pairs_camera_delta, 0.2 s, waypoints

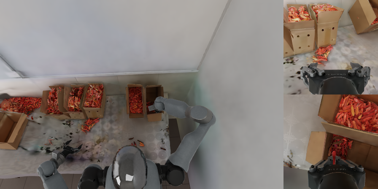R 121 137 1405, -7 22 97, -31 -93 19, 8. L -533 390 1241, 26 -33 91, 95 28 -17, 102. Camera 1446, 1 -55 -83

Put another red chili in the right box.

R: position x=-5 y=-23 z=+66 rotation rx=+2.2 ry=+0.3 rz=+0.5 grip=-2 | L: grip=+1
